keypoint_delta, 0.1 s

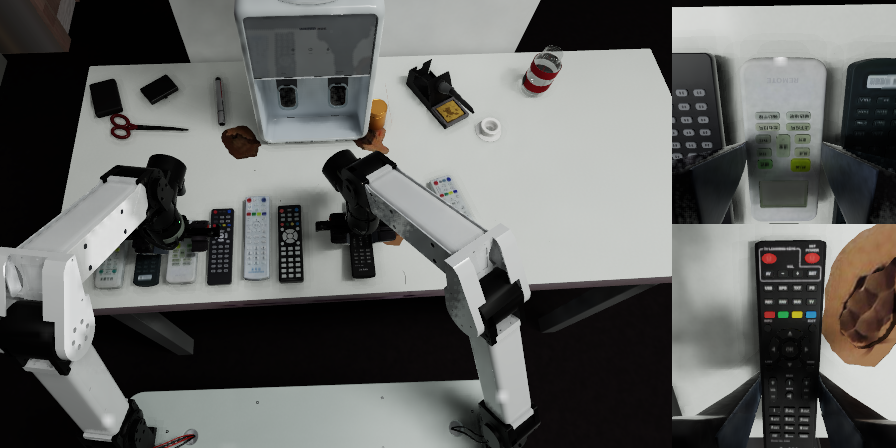R 71 862 357, 2 100 -2, 100 -2 6, 44. L -276 859 332, -1 100 -2, -100 -1 -5, 54. Camera 893, 2 91 41, 100 -3 0

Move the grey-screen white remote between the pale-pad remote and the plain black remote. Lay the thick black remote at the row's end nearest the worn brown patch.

R501510498544499505455501501 L499511501541499502459499498
